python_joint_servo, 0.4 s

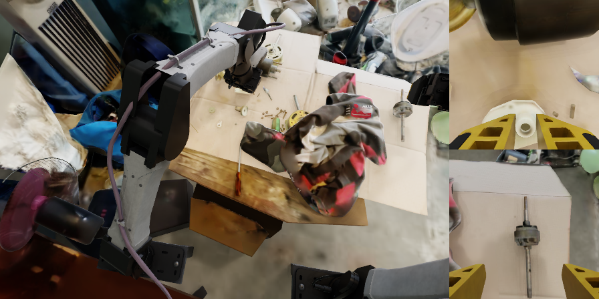R joints -24 105 80 -32 -8 -14, 438 -392 146, 56 -8 -82, -13 -99 1, 58. L joints -21 141 118 -50 0 -1, 514 37 33, 29 -10 -95, -33 -94 0, 14. Camera 69 -10 618, 36 13 -92, 15 -99 -8
right.servo_j([-0.414, 1.824, 1.394, -0.553, -0.146, -0.237])
right.gripper.move(0.058)
left.servo_j([-0.360, 2.461, 2.063, -0.865, 0.002, -0.017])
left.gripper.move(0.014)

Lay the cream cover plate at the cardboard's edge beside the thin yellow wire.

right.gripper.move(0.059)
left.servo_j([-0.360, 2.121, 1.705, -0.772, 0.001, -0.026])
left.gripper.move(0.000)
